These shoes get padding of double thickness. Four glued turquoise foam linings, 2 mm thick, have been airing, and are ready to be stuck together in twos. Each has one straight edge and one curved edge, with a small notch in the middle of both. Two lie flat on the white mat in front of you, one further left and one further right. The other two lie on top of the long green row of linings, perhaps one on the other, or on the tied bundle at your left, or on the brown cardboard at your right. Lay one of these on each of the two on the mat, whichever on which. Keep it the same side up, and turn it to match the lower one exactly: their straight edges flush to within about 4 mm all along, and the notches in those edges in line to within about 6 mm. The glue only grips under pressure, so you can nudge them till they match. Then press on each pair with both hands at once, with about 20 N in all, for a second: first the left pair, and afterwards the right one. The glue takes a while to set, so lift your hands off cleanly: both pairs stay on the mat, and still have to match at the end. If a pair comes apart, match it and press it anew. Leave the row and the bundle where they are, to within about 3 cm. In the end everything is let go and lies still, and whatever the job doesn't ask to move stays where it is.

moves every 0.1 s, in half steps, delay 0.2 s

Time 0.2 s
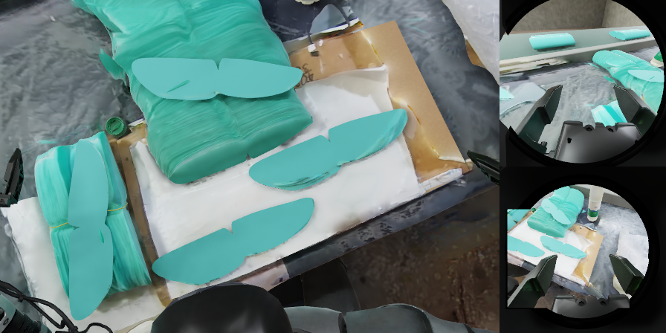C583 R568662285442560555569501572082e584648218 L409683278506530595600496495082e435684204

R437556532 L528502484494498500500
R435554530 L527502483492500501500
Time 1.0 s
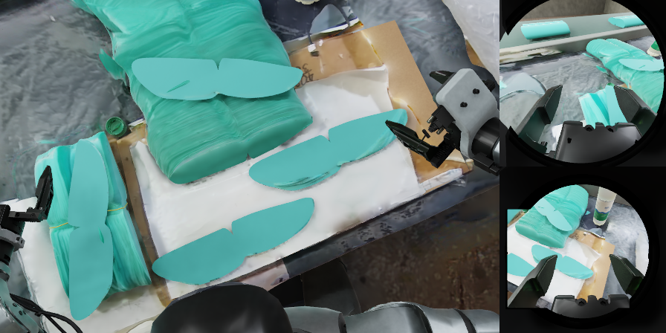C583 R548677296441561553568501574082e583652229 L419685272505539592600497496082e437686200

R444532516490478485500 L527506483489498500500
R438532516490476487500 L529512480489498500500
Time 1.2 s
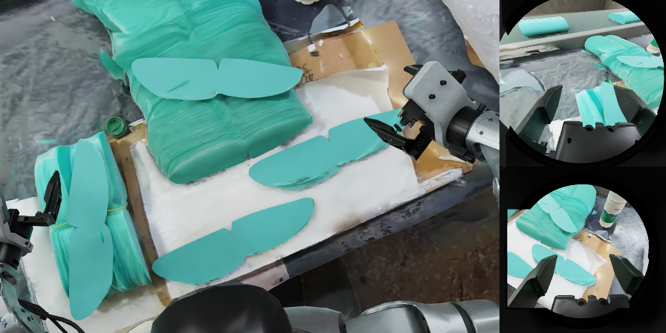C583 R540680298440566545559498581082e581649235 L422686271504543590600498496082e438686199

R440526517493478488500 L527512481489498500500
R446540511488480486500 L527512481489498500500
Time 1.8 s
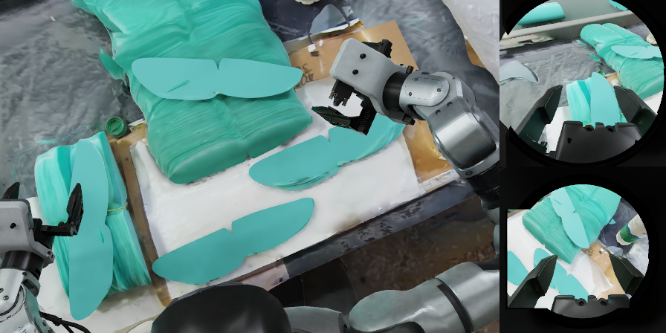C583 R520685303439574528539497592082e572649253 L429688266503551586600498497082e439687199

R442528517491480478500 L524510484487498501500
R444524520494480479500 L526510483487500499500
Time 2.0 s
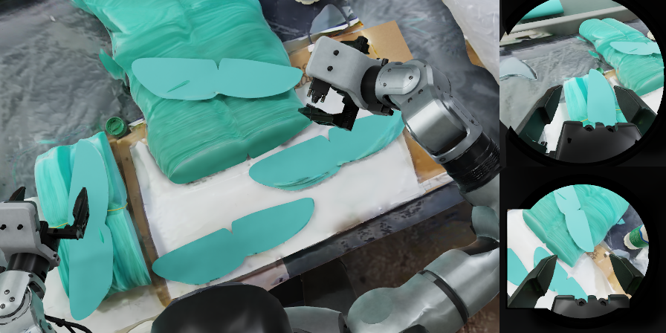C583 R514687304441578521531498595082e566651259 L430689265501554584600500499082e438686198

R439518520496480478500 L529510486488502496500
R440512522496480480500 L525510488490502496500
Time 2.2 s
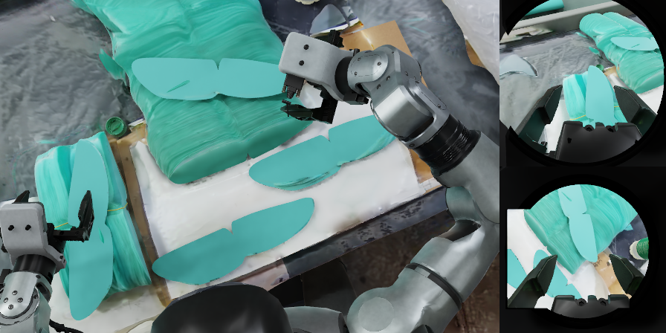C583 R508689306444582515525499597082e559651264 L432689263500558582600501499082e436684197

R464508517499488486500 L515508490492500497500
R472504516500490489500 L512508491493500499500
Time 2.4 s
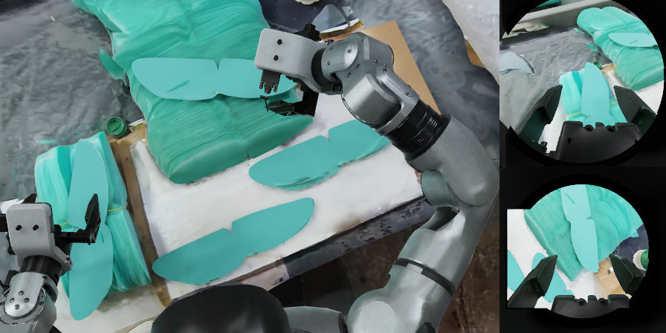C583 R503690306447584511519499598082e555651267 L434690263501559581600501498082e435683196

R468498513501490491500 L508508493493500499500e490484485
R460492512501488493500 L508508493493500499500e487480479
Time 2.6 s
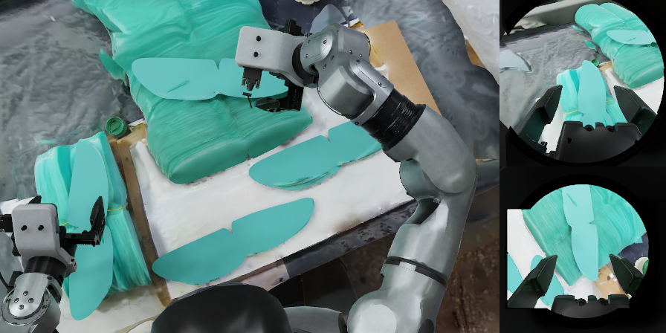C583 R501692308450586508517500599082e549651269 L435690262501561579600501498082e434682196

R469492514501490493500 L509506494495500498500
R475490512502492495500 L508504499
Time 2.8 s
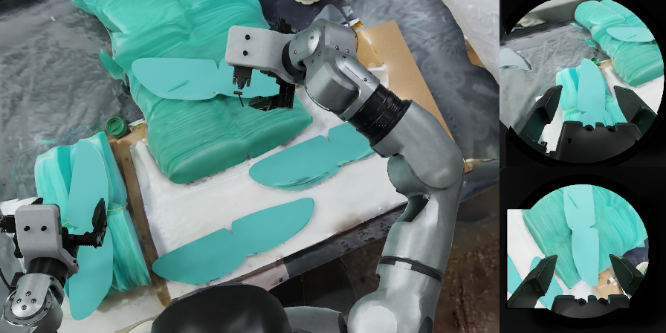C583 R498693308452587506514501599082e546650270 L435691261500563578600502498082e434681195

R478490511503492497500 L506504498497498497500
R482488509504494499500 L501506497e487474477
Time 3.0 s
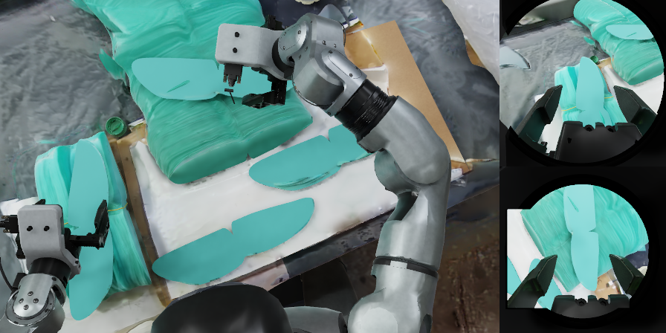C583 R495693309453588504512501599082e542650271 L436691261501563578600501498082e433680194

R481486507504494499500 L503504497e485468474
R481484507504494499500 L502502499497498499500
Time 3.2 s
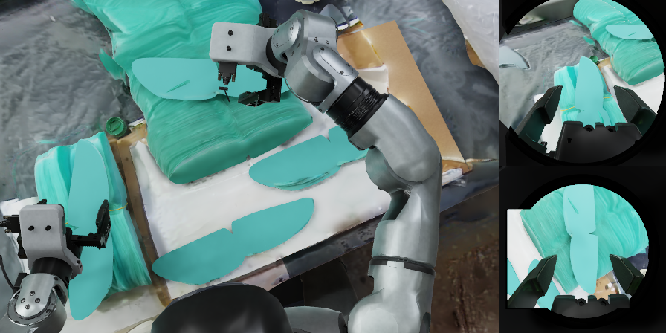C583 R495694309454589504511502599082e541650271 L436691261501564577600501498082e432679192

R481486507506494498500 L505498502
R481486507506494498500
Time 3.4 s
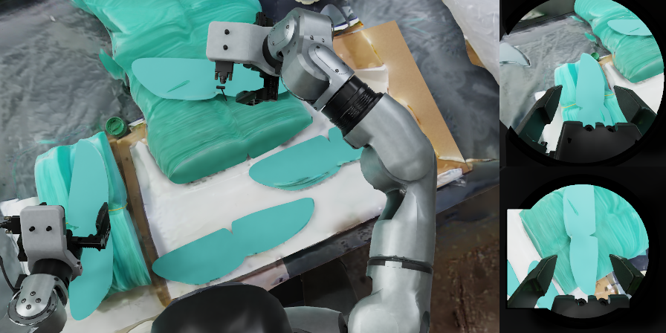C583 R493694309454589503510502599082e539650271 L436692261501565576600501498082e431676190

R485484506504494499500 Le493482488
R490484506504496499500 Le493482488
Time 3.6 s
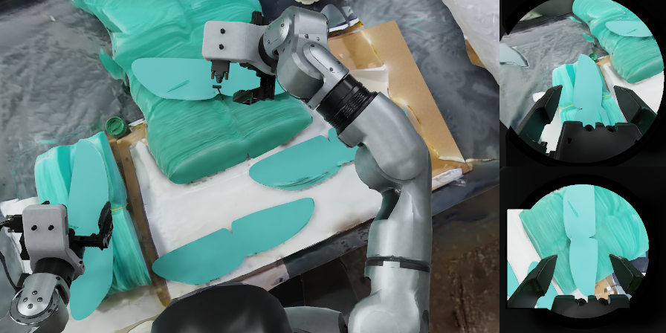C583 R493694310455589503509502600082e538650271 L437692261501565576600501498082e431676190

R493484505
R493484503504496500500
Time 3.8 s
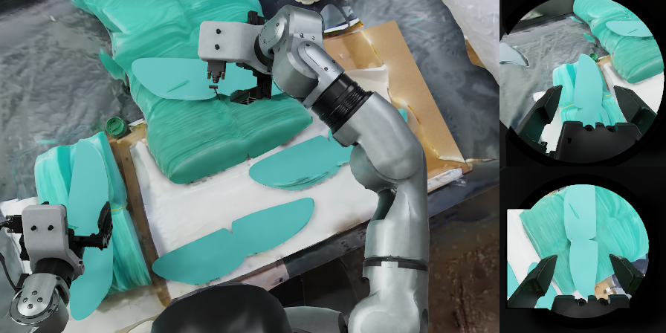C583 R492694310455589502509502600082e537650271 L436692260500565576600501499082e431675189

R493482503504496500500
R493482503504496500500
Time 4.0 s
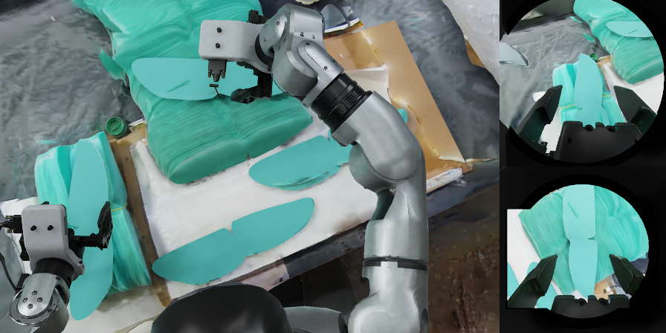C583 R492694310455589502509502600082e536649271 L436692261500565576600501499082e430674189

R495488504
R496494501
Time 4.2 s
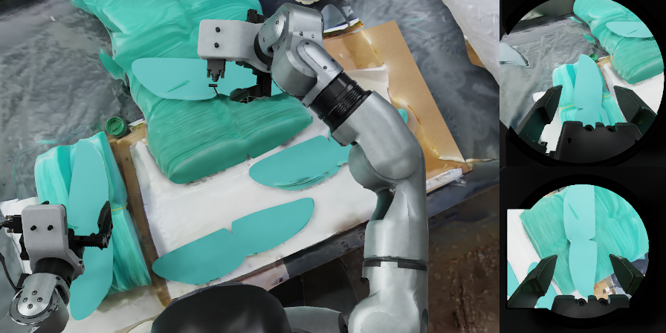C583 R492692310455589503508501600082e536649271 L436692261500565576600501499082e430674189

R498496501
hold
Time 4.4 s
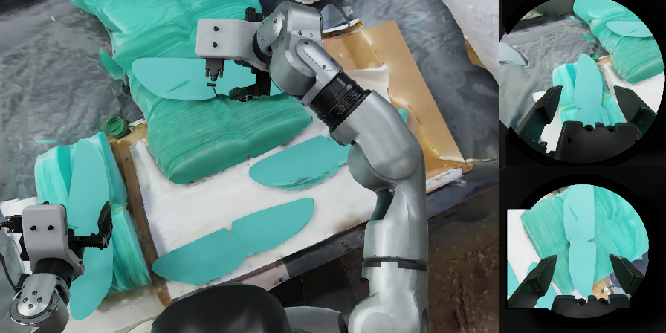C583 R491692310455589503507501600082e536648272 L436692261500565576600500499082e430674189

hold
hold
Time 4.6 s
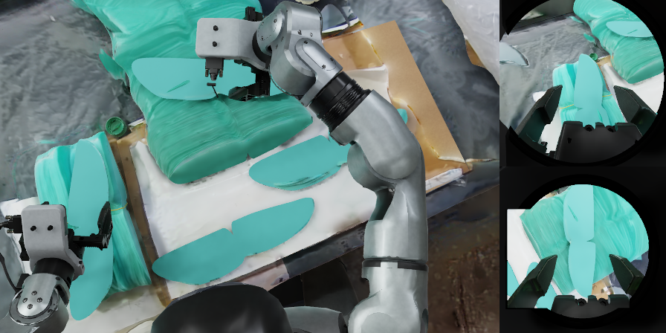C583 R491692310455589503507500600082e536648272 L436692261500565576600500499082e430674189

hold
hold
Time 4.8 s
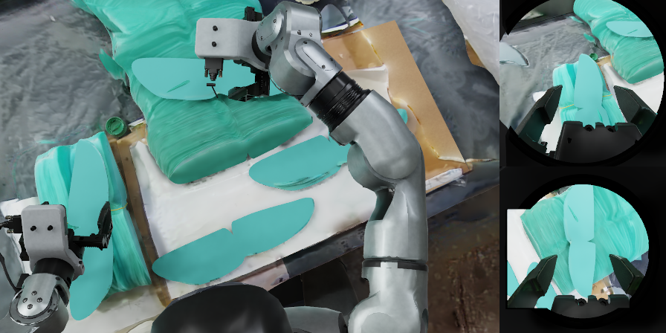C583 R491692310455589503507500600082e536648272 L436692260500565576600500499082e430674188

R502518499 L503514497
R501534497501498502500 L504526494
R501534497 L504524494
R495528498 L502522499
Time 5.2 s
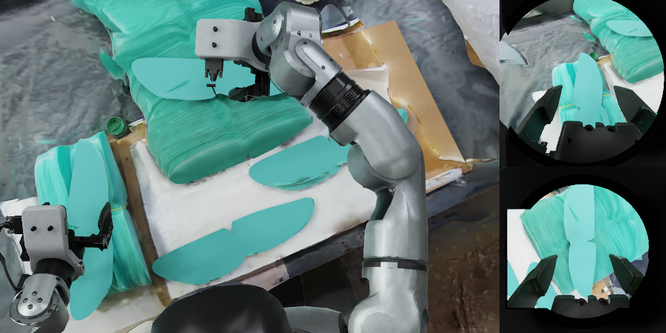C583 R492695310456590503507501600082e536650271 L437694260501565576600499500082e431675188

R495524498 L502520499e506502489
R497526497 L502522499e506500487
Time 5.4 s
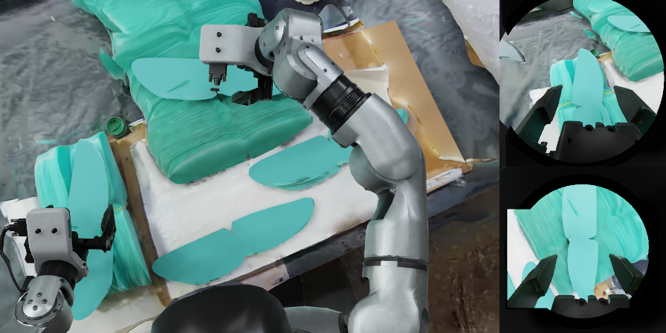C583 R492697310455589503506500600082e537651271 L437696260500565576600500500082e433677187

R500522500 L504518500
R498516501 L503510503
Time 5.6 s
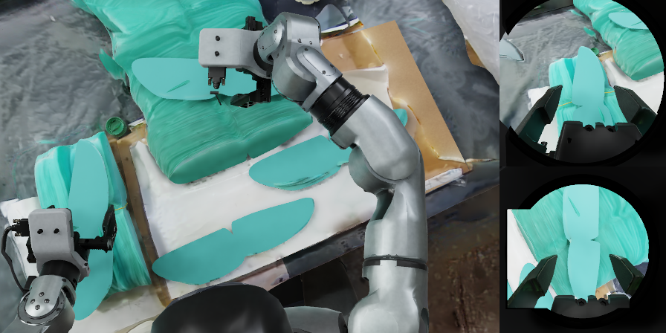C583 R492699310455589503506500600082e537652271 L436698259500566576600500500082e433677186

R498516501 L504510500
R501516502 L504512500
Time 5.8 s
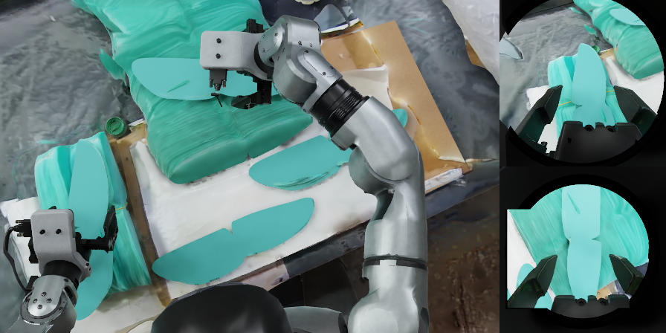C583 R492701309455589503506500600082e537653271 L436699259500565576600500500082e434677185

R500516500 L504514500
R500516500 L504514500
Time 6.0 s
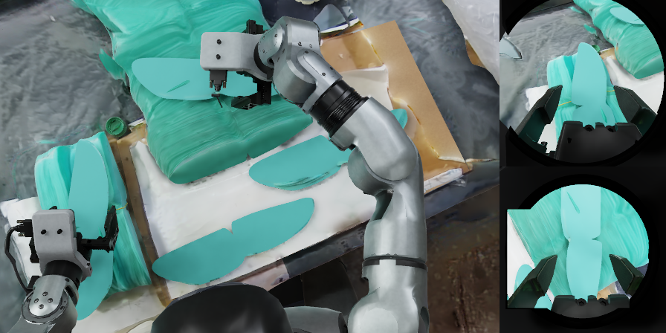C583 R492702309455589503506500600082e537654271 L437700259500565576600500500082e434677184

R500514500 L504512499
R500510500 L504506500
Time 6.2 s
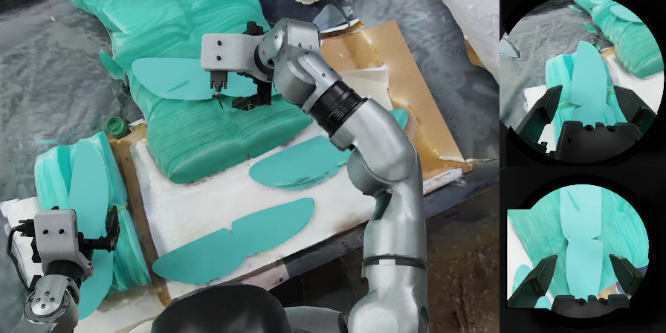C583 R492703309455589503506500600082e537654271 L437701259500565576600500500082e435678184

R500508500 L504504499
R500508500 L504504499
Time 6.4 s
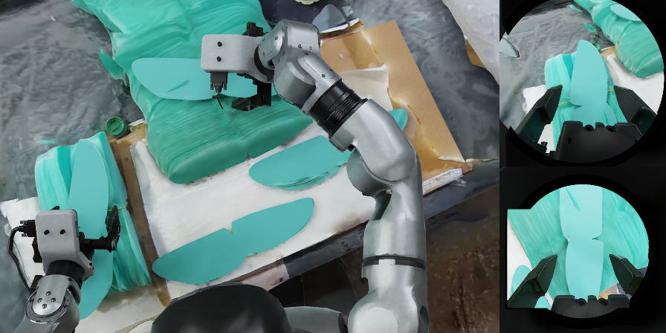C583 R492703310454589503506500600082e537655271 L437701260500564576600500500082e435678184

R502506499 L504504499
R502506499 L504504499
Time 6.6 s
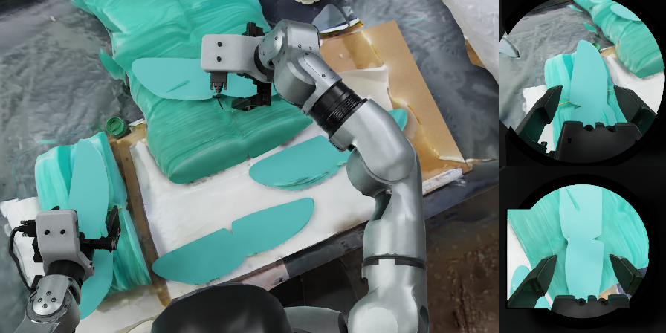C583 R491703310454589503506500600082e537655271 L437701260500564576600500500082e435678184

R502506499 L504502499
R502506499 L504502499
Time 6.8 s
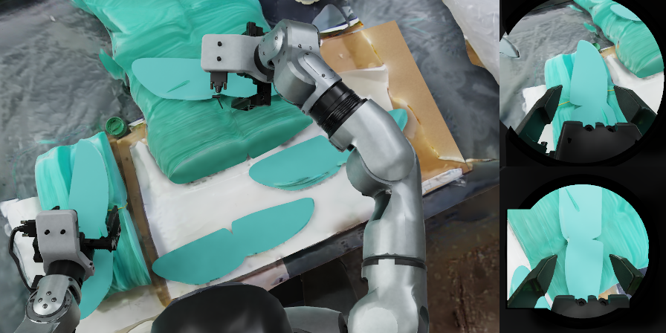C583 R491703310454589503506500600082e537655271 L437702260500564577600500500082e435678184

R502506499 L504502499
R502504499
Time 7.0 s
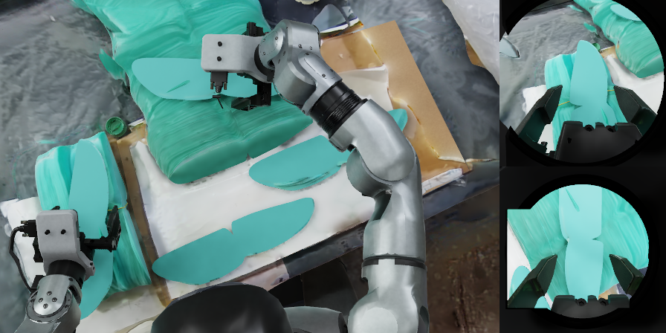C583 R491703310454589503506500600082e537655271 L437702260500564577600501500082e435678184

R502504499
hold
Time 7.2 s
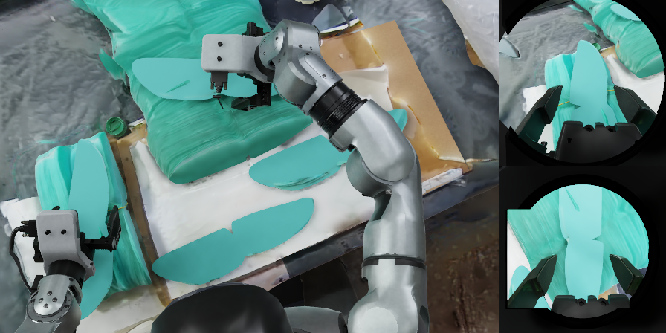C583 R491703310454589503506500600082e537655271 L437702260500564576600501500082e435678184

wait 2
R499502498500500500473 L502502499499500498472
R499502498500500500473 L500502500499500498472
R504506499499502498483 L493502499499498503484
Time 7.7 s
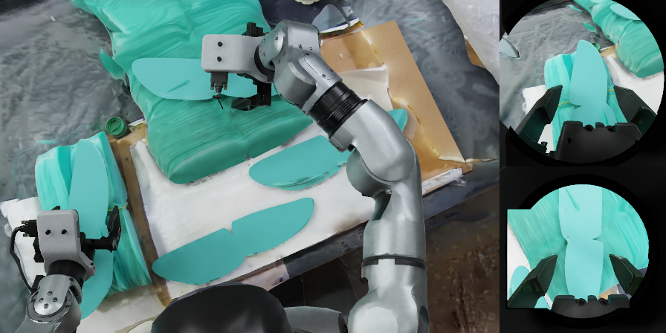C583 R491703310453588503506499600067e537655271 L438702260503564576600499498066e435678184

R504504499499502498493 L488500498499496503493
R504502499499502498493 L489500500499496503493
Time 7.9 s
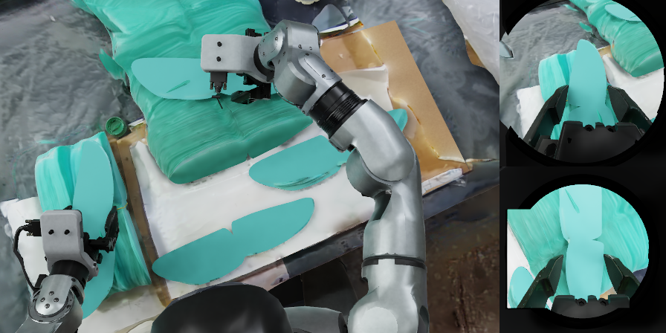C583 R491703310453588503506499600063e537655271 L439702260503564576600498497062e435678184

R504502499497500499493 L491500499499498503493
R512484497 L519480503501506502490
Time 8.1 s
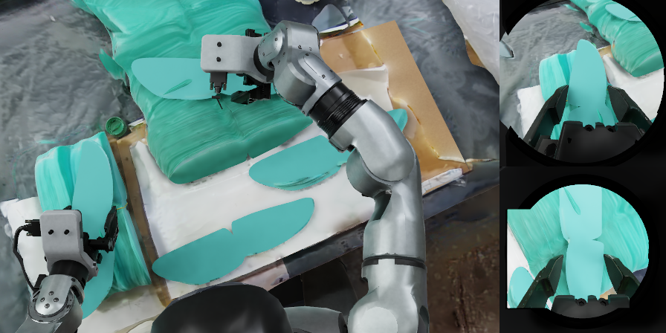C583 R491703310454589504506499600063e537655271 L438702260502565576600499498062e435678184

R520468496 L546458507500512500490
R532458494497496499490 L564456509501528497490
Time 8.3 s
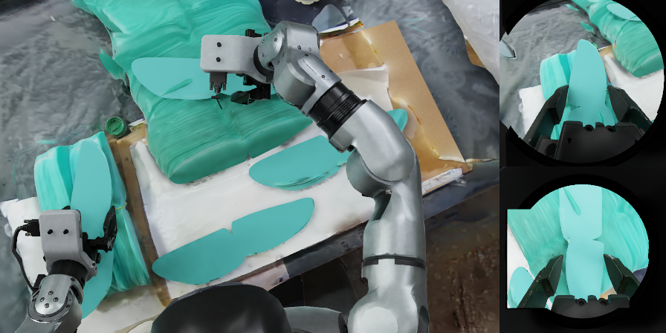C583 R493703310455589503507500600063e538655271 L438701260500566576600501498062e434678186

R529450493501490502490 L577464508501542493490
R530452490500484504490 L571480506502546495490
